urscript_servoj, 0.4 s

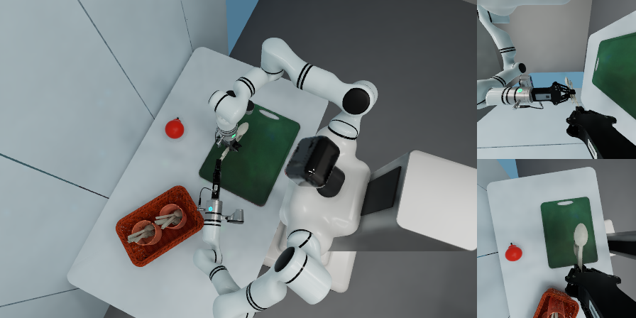R joints 79 90 -121 -84 -100 -102 -7, 308 -74 261, 0 0 -100, -98 20 0, 9. L joints -19 -97 139 61 3 56 55, 322 -11 255, 32 -95 0, 0 0 -100, 1. Camera 138 242 1312, 11 -26 -96, -92 -39 0
servoj([1.3718, 1.5621, -2.1124, -1.4654, -1.7492, -1.7884, -0.1270]) # right
rq_move(217) # right
servoj([-0.3396, -1.6971, 2.4193, 1.0633, 0.0472, 0.9807, 0.9594]) # left
rq_move(249) # left

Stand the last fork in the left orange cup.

servoj([1.3723, 1.5623, -2.1125, -1.4646, -1.7483, -1.7886, -0.1358]) # right
rq_move(230) # right
servoj([-0.3450, -1.7216, 2.4215, 1.0204, 0.0495, 1.0033, 0.9702]) # left
rq_move(255) # left
